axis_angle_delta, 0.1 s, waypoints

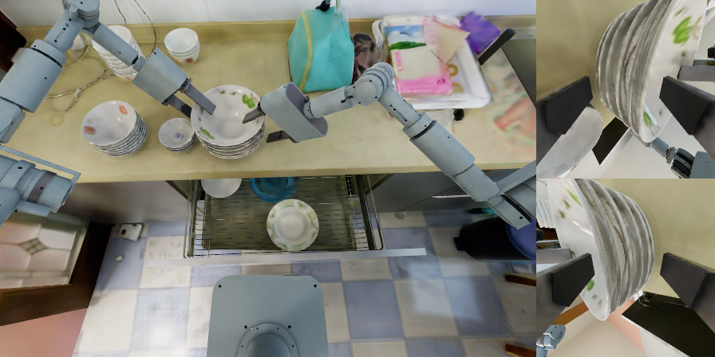R 673 21 95, 22 66 -72, -23 -68 -69, 86. L 725 187 99, -22 -66 -72, -23 -68 69, 85. Base. Head 0 68. Camera 304 0 643, 37 0 -93, 0 -100 0

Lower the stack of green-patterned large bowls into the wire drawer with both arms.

right position: -0.2 0.2 -0.9; rotation: 0.72 -0.13 0.68 0.4; gripper: 7.2
left position: 0.1 0.2 -1.3; rotation: 0.63 0.67 0.40 0.7; gripper: 7.2
base: 0.0 0.0 0.0
head: 0.0 -0.4
